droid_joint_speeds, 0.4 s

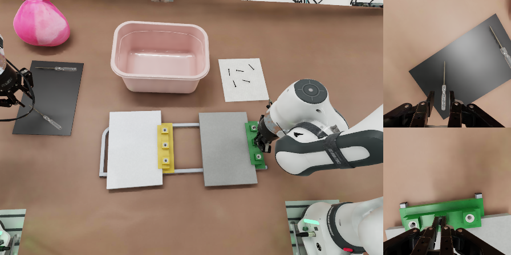R joints 19 -4 16 -167 0 164 133, 280 -331 55, 2 -1 -100, -99 13 -2, 5. L joints -32 -6 16 -154 1 149 -70, 399 419 118, 0 0 -100, 80 -60 1, 27. Camera 10 -9 859, 37 -11 -92, -4 -99 10

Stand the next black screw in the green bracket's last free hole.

[0.01, -0.08, 0.00, -0.01, 0.06, -0.06, -0.05, 0.70, 0.00, 0.00, 0.00, 0.00, 0.00, 0.00, 0.00, 0.68]
